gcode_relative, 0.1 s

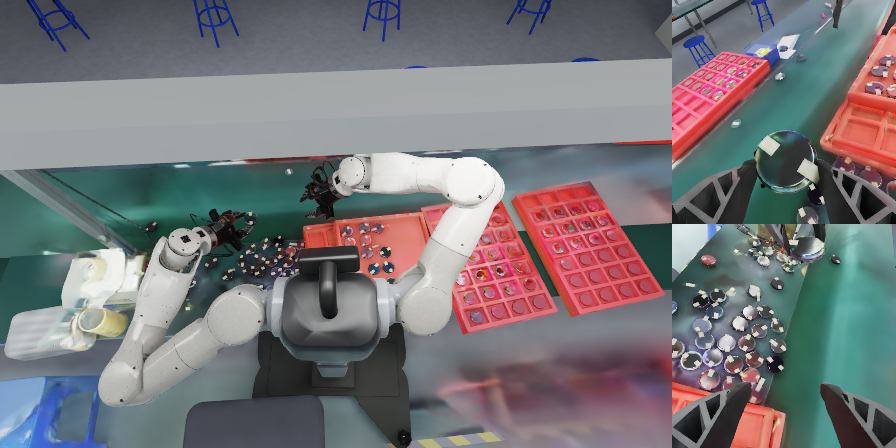R 367 62 295, 0 66 -75, 92 29 26, 52. L 336 254 285, 61 -55 -57, -77 -59 -25, 38. Camera -195 0 1253, 46 -3 -89, -6 -100 0

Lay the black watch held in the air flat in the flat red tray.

T1 G91 G1 X0.8 Y17.4 Z11.0 A-0.1 B-1.0 C-0.1 S52.2
T2 G91 G1 X4.9 Y-14.8 Z12.3 A0.6 B-1.1 C-3.5 S0.0
